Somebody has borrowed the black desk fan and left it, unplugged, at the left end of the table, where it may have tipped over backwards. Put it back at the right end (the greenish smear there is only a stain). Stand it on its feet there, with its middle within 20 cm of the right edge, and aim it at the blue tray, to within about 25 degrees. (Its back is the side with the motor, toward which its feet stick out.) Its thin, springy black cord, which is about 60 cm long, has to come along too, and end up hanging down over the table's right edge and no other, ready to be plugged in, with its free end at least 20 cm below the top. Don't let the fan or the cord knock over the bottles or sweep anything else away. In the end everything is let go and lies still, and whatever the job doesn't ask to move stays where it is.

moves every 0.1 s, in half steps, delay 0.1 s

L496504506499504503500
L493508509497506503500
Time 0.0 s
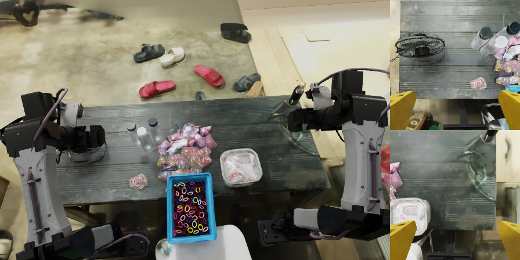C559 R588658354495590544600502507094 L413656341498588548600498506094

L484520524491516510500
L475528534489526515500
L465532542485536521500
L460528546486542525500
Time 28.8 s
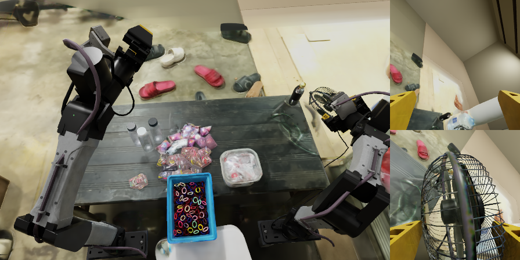C559 R626674379495550587574443537078 L465597378533500594553417482093

R448576504481490529490
R438588506477490535490
R431596511474492538490
R428596514474494538490
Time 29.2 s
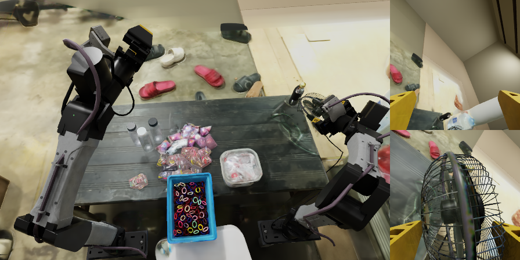C559 R620684381487556582578454543078 L465597378533500594553417482093

R431586515476496538490
R451562507483498528490
R460550507486500523490
R463544509487502522490
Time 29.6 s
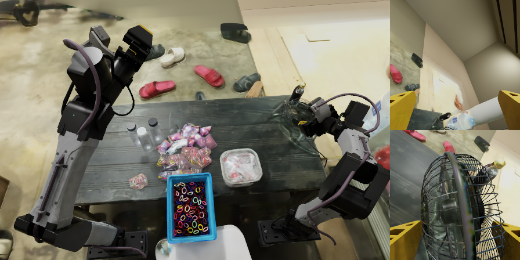C559 R612695385477562575582471549078 L465597378533500594553417482093

R460546512489502520490
R461546509489502520490
R470538501490502517490
R474540495489502515490
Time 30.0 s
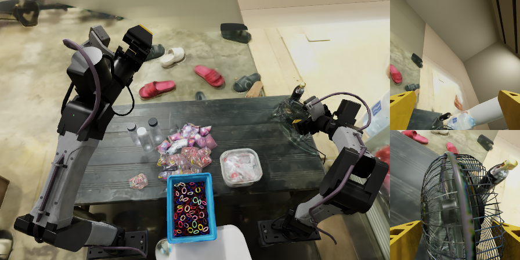C559 R608698388475562574584476549078 L465596378533500594553417481093

R475538493490500513490
R475540493492500512490
R474540493492500512490
R475540491492500512490
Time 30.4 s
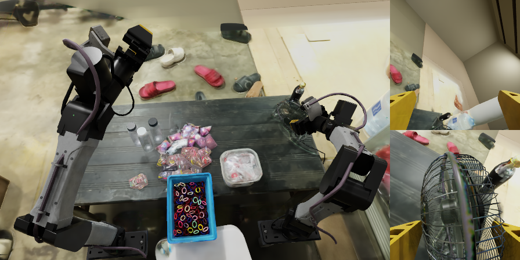C559 R607700389474562574585478548078 L465596378533500594553417481093

R475538491492498512490
R478534489491498510490
R480530489493498509490
R482524488493498509490
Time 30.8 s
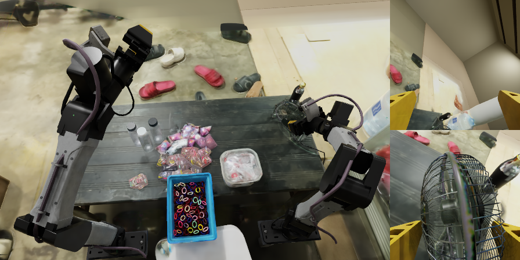C559 R605702389474563574586480548078 L465596378533500594553417481093

R482524488493498509490
R483524490493498509490
R483524490493498509490
R483522490494498507490
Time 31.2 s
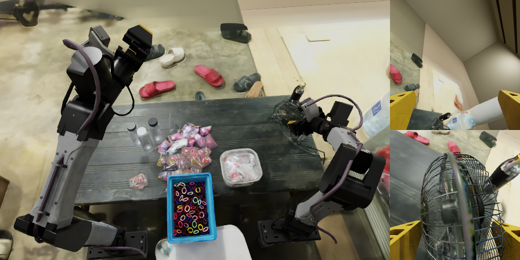C559 R605703389474562574586481547078 L465596378533500594553417481093

R485520489494498507490
R487520490495498504490
R493516492
R498514494
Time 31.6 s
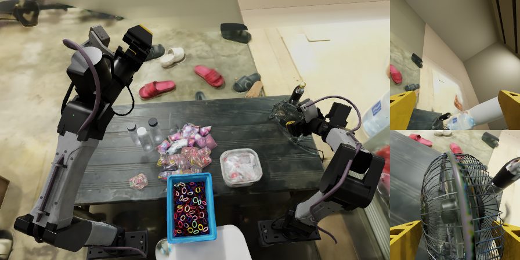C559 R603704389471562573586483548078 L465596378533500594553417481093

R500512496
R500510496
R500510496
R500510496
R500510496
R500510496
R500510496
R500510496
R500510496496500500517
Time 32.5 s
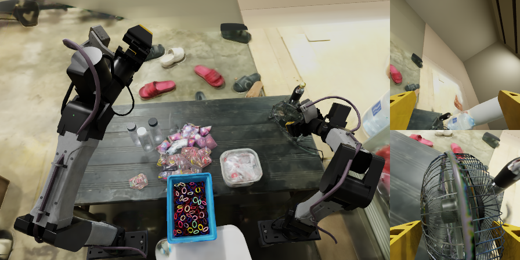C559 R603704388471562573586484548078 L465596378533500594553417481093

R500510496496500500517
R501510497497500499514
R510496503
R509490505
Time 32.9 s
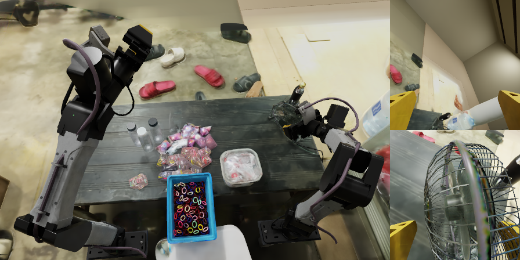C559 R602706387470564571586486549093 L465596378533500594553417481093

R509490505
R510488503
R510486498
R514474486
R517464474
R524442454
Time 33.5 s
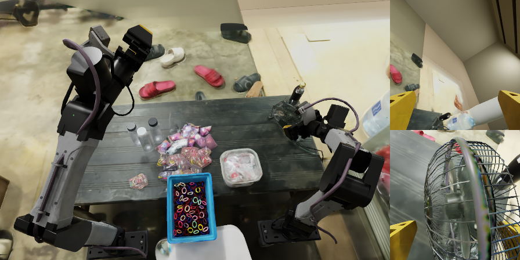C559 R603707385470566569586487550093 L465596378533500594553417481093

R527422444508500499500
R526418440512498497500
R521428446516496496500
R516440455516494496500
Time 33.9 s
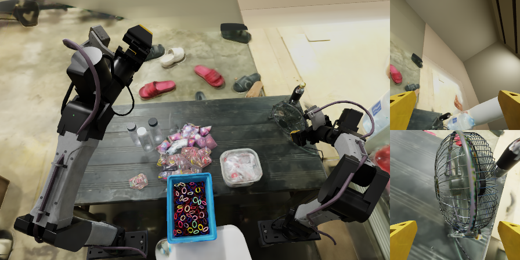C559 R607699375472567569587488548093 L465596378533500594553417481093

R507454465512494497500
R503464469511494500500
R501468471511496500500
R503470471509498501500
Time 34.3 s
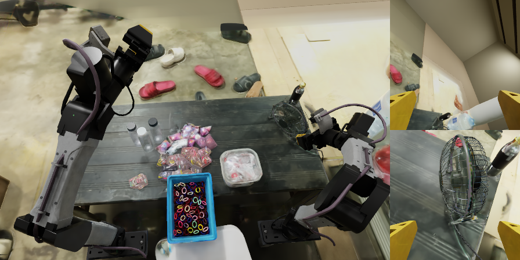C559 R609696370471566569586486549093 L465596378533500594553417481093

R500472474509498501500
R500474478509498501500
R500476478509498501500
R500476478509498501500
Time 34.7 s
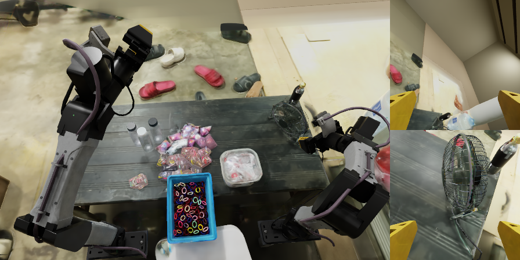C559 R609695366471566570586486549093 L465596378533500594553417481093

R500476478509498501500
R498478486509498501500
R496480491507498501500
R496482495507498501500
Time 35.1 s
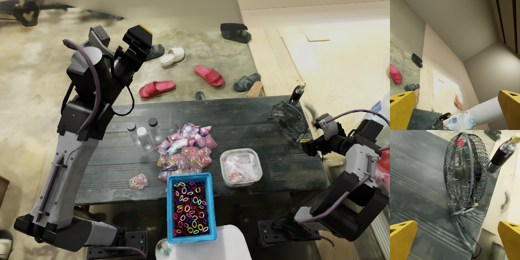C559 R610694364471565570586485549093 L465596378533500594553417481093

R498480494507498501500
R499480496507498501500
R499480496507500501500
R497482499506500500500
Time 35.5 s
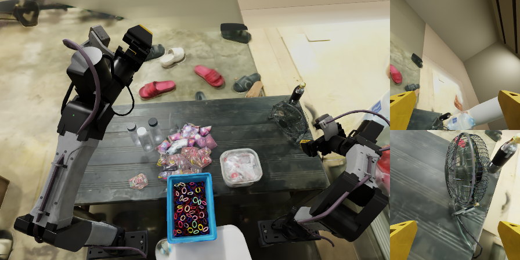C559 R610694363470565570586485549093 L465596378533500594553417481093

R497486499
R500494500
hold
hold
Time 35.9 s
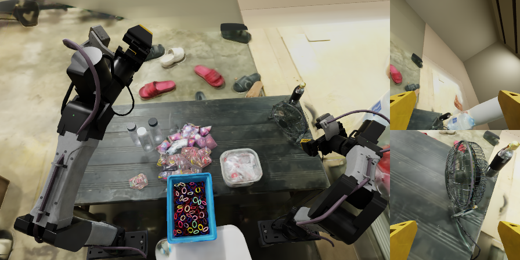C559 R609692363470563572585484549093 L465596378533500594553417481093

hold
hold
hold
hold
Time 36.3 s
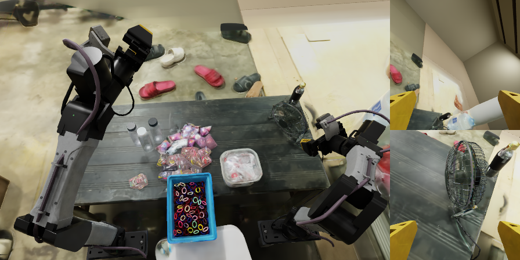C559 R609692363470563572585484549093 L465596378533500594553417481093

hold
hold
hold
hold
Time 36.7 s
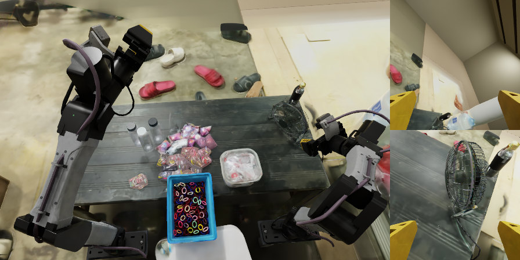C559 R609692363470563572585484549093 L465596378533500594553417481093

hold
hold
hold
hold
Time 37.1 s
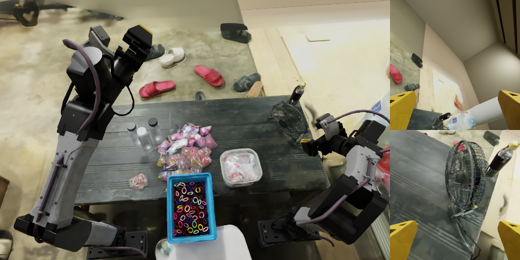C559 R609692363470563572585484549093 L465596378533500594553417481093

done
